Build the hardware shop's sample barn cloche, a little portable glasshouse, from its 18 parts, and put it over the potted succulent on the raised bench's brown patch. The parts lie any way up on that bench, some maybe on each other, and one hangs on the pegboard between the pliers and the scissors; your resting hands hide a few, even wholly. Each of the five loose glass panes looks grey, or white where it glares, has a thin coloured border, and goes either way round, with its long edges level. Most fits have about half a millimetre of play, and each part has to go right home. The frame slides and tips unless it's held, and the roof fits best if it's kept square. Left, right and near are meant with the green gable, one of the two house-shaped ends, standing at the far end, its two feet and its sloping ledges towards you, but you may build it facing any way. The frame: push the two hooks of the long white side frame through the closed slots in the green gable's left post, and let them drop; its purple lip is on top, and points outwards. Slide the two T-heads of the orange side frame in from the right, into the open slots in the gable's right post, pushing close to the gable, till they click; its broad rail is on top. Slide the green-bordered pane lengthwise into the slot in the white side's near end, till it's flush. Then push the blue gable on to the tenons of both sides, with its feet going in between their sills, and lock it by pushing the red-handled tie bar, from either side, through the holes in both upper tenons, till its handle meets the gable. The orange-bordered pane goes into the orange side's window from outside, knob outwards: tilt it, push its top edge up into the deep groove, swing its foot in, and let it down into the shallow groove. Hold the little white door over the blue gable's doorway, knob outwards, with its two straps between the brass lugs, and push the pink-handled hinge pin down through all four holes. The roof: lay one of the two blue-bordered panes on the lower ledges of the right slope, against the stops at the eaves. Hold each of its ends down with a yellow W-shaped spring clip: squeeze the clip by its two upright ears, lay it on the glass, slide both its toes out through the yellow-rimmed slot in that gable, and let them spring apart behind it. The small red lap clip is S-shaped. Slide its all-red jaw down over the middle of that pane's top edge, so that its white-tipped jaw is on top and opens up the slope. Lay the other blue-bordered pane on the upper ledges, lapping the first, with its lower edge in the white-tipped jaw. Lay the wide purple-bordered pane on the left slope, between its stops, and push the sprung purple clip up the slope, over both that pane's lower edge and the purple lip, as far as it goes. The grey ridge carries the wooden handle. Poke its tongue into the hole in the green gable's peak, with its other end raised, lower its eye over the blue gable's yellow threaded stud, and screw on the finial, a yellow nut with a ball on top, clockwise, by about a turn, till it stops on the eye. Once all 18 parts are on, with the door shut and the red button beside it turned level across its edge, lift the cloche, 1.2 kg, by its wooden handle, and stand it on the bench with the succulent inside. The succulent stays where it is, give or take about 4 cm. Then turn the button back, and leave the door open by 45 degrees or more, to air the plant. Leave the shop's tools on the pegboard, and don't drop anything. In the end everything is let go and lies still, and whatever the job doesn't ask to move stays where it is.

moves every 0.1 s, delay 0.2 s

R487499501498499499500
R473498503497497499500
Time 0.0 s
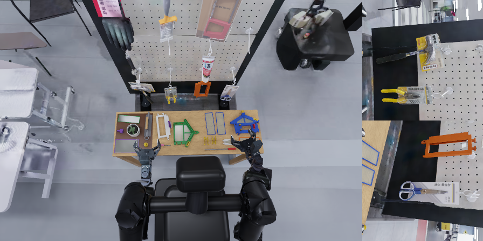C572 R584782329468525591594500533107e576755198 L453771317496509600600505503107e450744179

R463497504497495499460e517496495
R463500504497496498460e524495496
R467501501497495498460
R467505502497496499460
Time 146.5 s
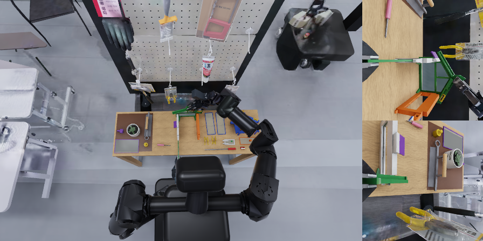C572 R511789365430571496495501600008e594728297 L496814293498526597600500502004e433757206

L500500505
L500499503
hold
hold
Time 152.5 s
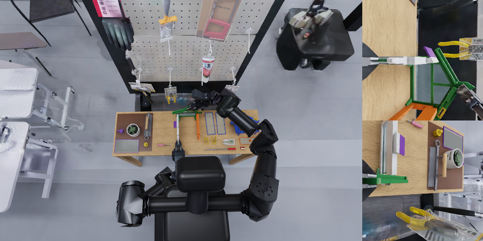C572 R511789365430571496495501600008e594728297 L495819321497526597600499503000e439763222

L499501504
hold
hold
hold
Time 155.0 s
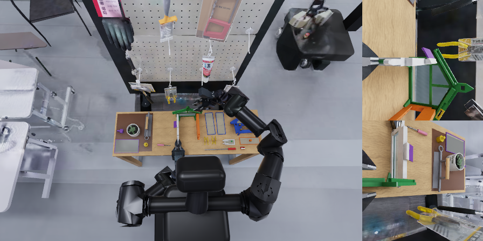C572 R524782363433574495495502600035e604724294 L495818319497526597600499503000e438763222

R531496489499499495500 L500494492
R532498489498499494500 L500495493499502499500
R533499488498499494500 L501494495499503498500
R534500489499499494500e516497487 L500492497500503498500
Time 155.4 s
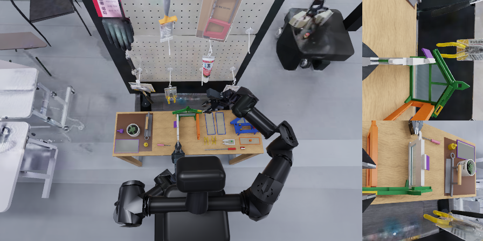C572 R537780359439579492494505600035e612721290 L495816316499527596600498502000e435762219

R520501493499499496500e508500492 L500495497
R518502493499499497500 L501492498499504498528
R527503490499499495500 L502486499498506496528
R535505489499500494500 L501481500499506496521
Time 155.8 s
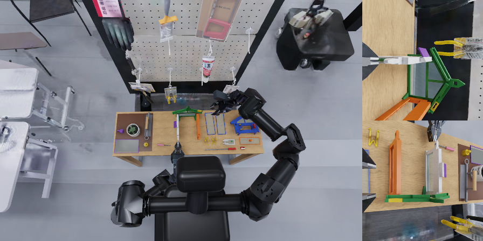C572 R548780356444582490493507599035e618719287 L496813315504527596600495497007e431760219

R519503493499499497500 L501488499500504498505
R519504493499499496500 L501485500499505496500
R527507490498499495500 L502479501497508494500
R535507489498499494500 L501472503498510494500
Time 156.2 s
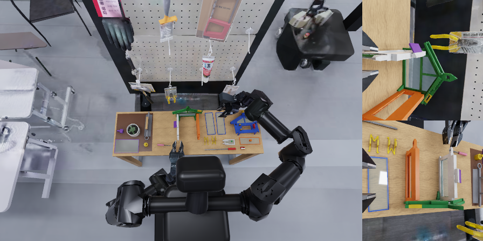C572 R559782353449585489492509599035e623716283 L496807315513529595599489490027e425757219

R520505493499500496500 L501481502500506496500
R520506493499500497500 L501483502500505496500
R526509490499499496500 L502481501498508494500
R535512488498500494500 L501475503499510493500
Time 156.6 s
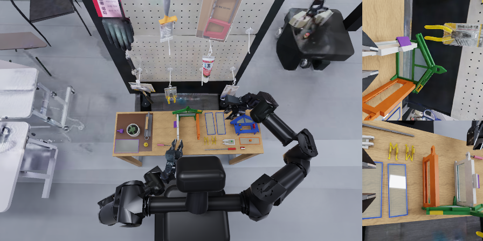C572 R569784350454588487492511599035e626714280 L497799316526530592596481479027e416753221

R520507492498499496500 L500484503500506496500
R520508493499499496500e503504493 L500486502499505497500
R526511490499499495500e505504490 L502483501498508495500
R532514488498500495500 L501477504499510493500
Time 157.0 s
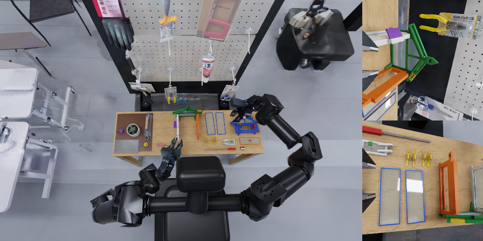C572 R580787347461591485491513599035e629714277 L498793317538529588591473470027e410749223

R519508494499500497500 L501487502499506496500
R519510494499500497500 L500488502500505497500
R525515491498499496500 L502485501498508495500
R532519488497500494500 L500480504498510494500
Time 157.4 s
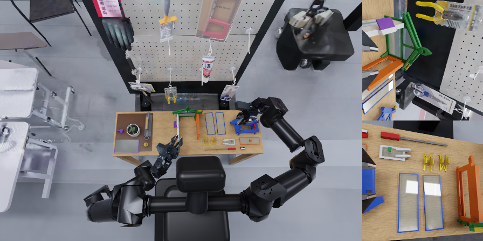C572 R590791344466593484492514599035e631714274 L499786318550527582585465460027e404744226

R518512492499500496500 L500486503500506496500
R518511492499500497500 L500485503499507495500e492492504
R522514492499499496500 L503482501497511492500
R520512493498500497500 L499485504500507495500
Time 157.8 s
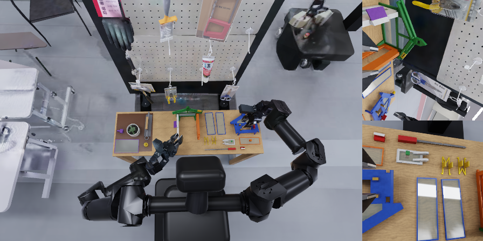C572 R600796341471594482492516598035e632714272 L500780318562525574576457451027e400740229

R512509494499500498500 L501486503499509495500
R511509495499499498500 L502484502497513492500
R507507496 L499487505500508495500
R504508497 L499492504499507496500
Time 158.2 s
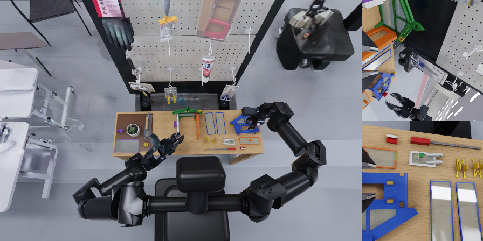C572 R607801339475595480492518598035e632715271 L501772319576518563561447441027e397737232

R501510497 L501491502497510493500
R501509497500500499500 L498491505499508495500
R499508498 L498496503499505498500
R498508498 L499498502499504498500
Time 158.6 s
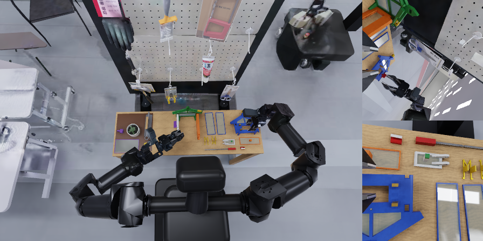C572 R608803338476595480492518598035e632715271 L501769320584513553549441436027e395734235

R498508497 L500498502499504498500
R498508497 L500498502499503498500
R498508498 L500496501500503498500
R498506498
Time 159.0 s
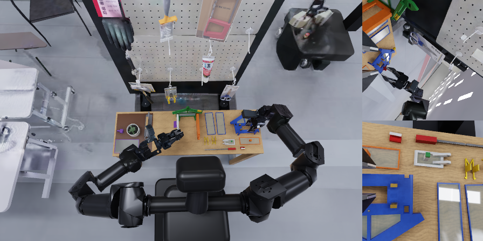C572 R608806337476595481493518598035e632716271 L501767321587510548544439434027e395734237

R499504499
R499502499
hold
hold
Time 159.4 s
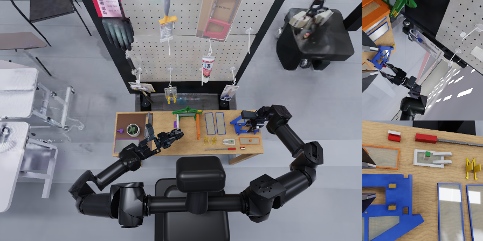C572 R607808337476595480492518598035e631717271 L501767321588510546542439433027e395734237

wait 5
R498506499
R497511497
R497510496
R498507498
R498507499
R498507498
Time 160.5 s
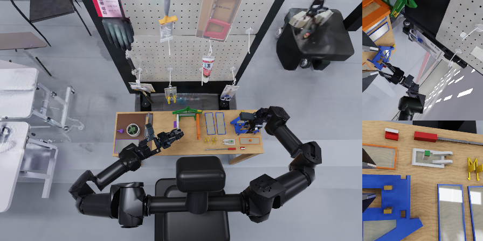C572 R606811336476595480492518598035e631718271 L501767321588510546542439433027e395734237

R499507498
R499507499
R498507499
R499504499
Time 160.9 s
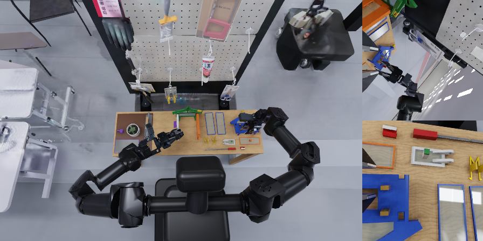C572 R605814335476595480492518598035e630719271 L501767321588510546542439433027e395734237

hold
hold
R500500500500500499464
R500500500500500499464
